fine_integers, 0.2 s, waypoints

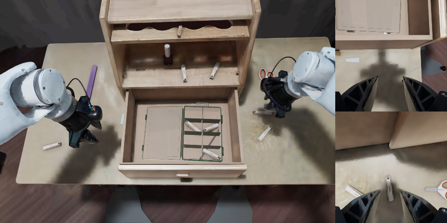R 509 -300 104, 10 18 -98, 98 -17 7, 30. L 376 244 166, -10 -24 -97, -99 2 10, 39. Camera 150 -9 867, 39 5 -92, 2 -100 -5
50936,-29959,10391,-23269,-19769,-3004,2965,37575,24362,16603,20416,-20572,1413,3911

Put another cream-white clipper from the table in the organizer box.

50795,-30293,9519,-22981,-20025,-2710,3000,37630,27825,15218,21233,-20017,1497,3988
